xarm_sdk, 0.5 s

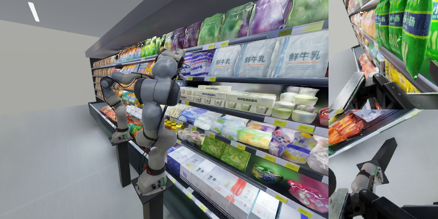R 270 -111 852, -10 36 -93, -39 -87 -29, 88. L 368 392 830, 22 97 -3, 94 -22 -25, 64. Camera -353 -946 993, 56 78 -27, 81 -58 0
right.set_servo_cartesian([270.2, -110.8, 851.7, -162.6, 13.0, -20.3])
right.set_gripper_position(847)
left.set_servo_cartesian([367.8, 392.3, 829.8, -98.1, -75.6, -5.0])
left.set_gripper_position(620)

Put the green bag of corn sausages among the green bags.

right.set_servo_cartesian([270.5, -111.0, 851.5, -162.6, 13.0, -20.3])
right.set_gripper_position(849)
left.set_servo_cartesian([369.2, 392.3, 831.6, -98.6, -76.0, -4.3])
left.set_gripper_position(618)
